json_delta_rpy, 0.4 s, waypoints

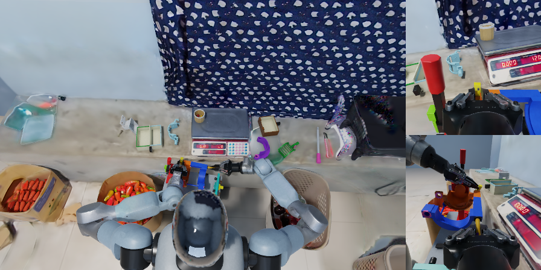R 479 -37 47, 12 92 -37, 99 -11 4, 11. L 496 134 90, 87 -2 -50, -11 -98 -14, 15. Camera -88 -12 1334, 52 2 -85, 4 -100 0

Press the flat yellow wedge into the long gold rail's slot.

{"right": {"position": {"x": 2.0, "y": -1.4, "z": 10.5}, "rotation": {"roll": 0.5, "pitch": -0.6, "yaw": 0.0}, "grip": 0.00}, "left": {"position": {"x": -3.5, "y": 1.5, "z": -8.8}, "rotation": {"roll": 0.5, "pitch": 2.2, "yaw": 0.0}, "grip": 0.00}}
